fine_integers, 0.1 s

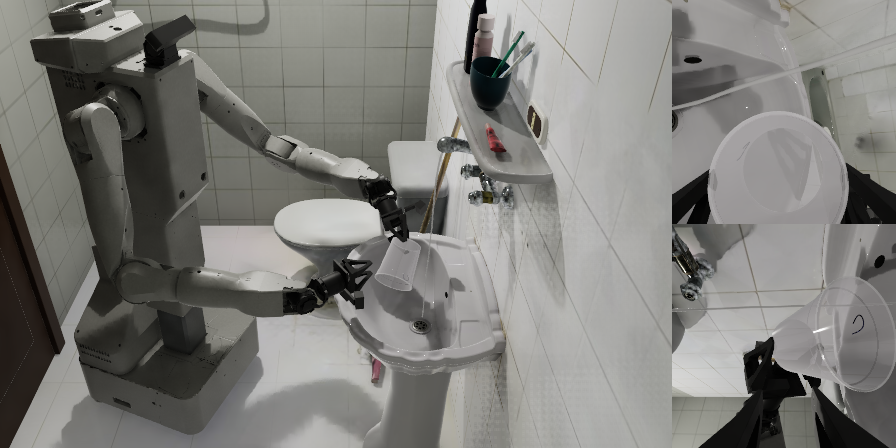R 746 -93 273, 58 81 5, 0 6 -100, 33. L 801 64 265, 64 -65 -42, 1 -54 84, 86. Camera 1198 -1404 1368, -32 76 -56, 92 38 0
74567,-9253,27282,-14545,5006,-4639,3257,80145,6365,26511,20439,4093,7284,8602

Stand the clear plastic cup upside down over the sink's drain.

73723,-10609,27316,-14614,5040,-4653,3354,81171,6054,25565,22092,3687,7841,7948
